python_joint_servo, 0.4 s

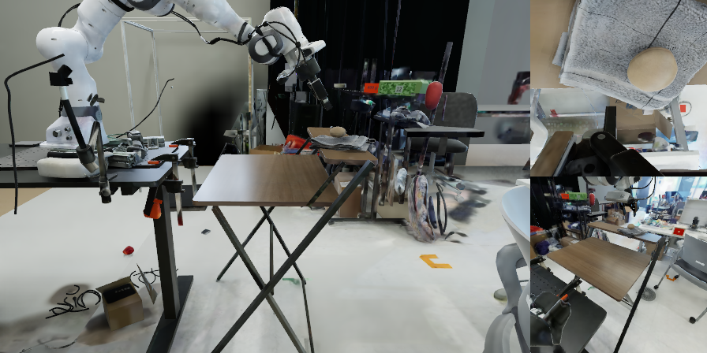R joints -4 48 1 -78 0 157 -3, 862 -41 256, 51 -1 -86, 1 100 0, 72. Camera 697 -1203 357, -4 96 -28, 100 4 0
arm.servo_j([-0.061, 0.841, 0.012, -1.357, 0.002, 2.740, -0.061])
arm.gripper.move(0.072)

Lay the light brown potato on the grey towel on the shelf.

arm.servo_j([-0.074, 0.535, 0.020, -1.752, 0.007, 2.817, -0.068])
